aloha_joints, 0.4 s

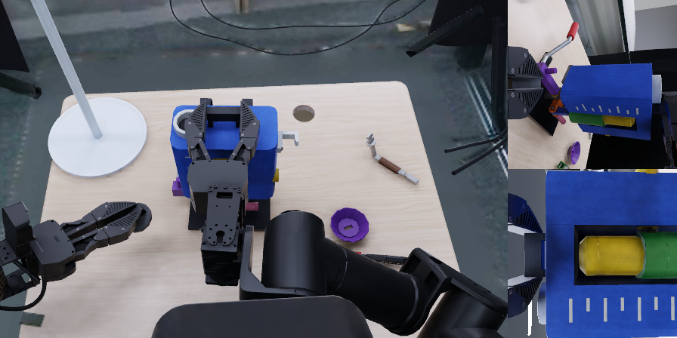R joints -36 -17 55 -124 127 -34 89, 519 20 289, 99 -7 -9, 7 100 0, 52. L joints 14 47 2 -109 34 8 -42, 442 192 109, 56 -78 -28, -81 -59 0, 12. Camera 19 0 906, 54 -3 -84, -5 -100 0
[0.248, 0.816, 0.033, -1.911, 0.595, 0.133, -0.725, 0.11, -0.628, -0.290, 0.961, -2.165, 2.213, -0.587, 1.548, 0.48]

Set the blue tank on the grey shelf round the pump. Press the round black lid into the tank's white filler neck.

[0.248, 0.816, 0.033, -1.911, 0.595, 0.133, -0.725, 0.00, -0.627, -0.289, 0.960, -2.161, 2.210, -0.585, 1.548, 0.61]
